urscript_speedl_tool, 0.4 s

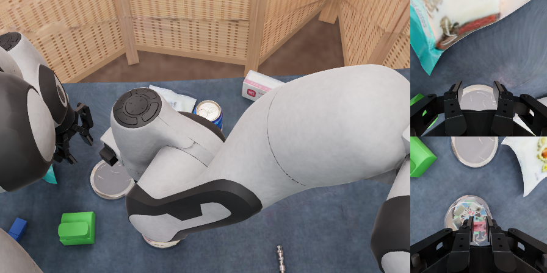R -92 893 345, 1 100 0, 63 0 77, 18. L -279 954 472, 18 98 -11, 56 -1 83, 46. Camera 1017, 0 88 47, 100 0 0

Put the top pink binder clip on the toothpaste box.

speedl(in_tool([-0.013, 0.133, -0.050, 0.00, 0.00, 0.00]), a=5) # right
rq_move(232) # right
speedl(in_tool([0.000, 0.000, 0.000, 0.00, 0.00, 0.00]), a=5) # left
rq_move(118) # left
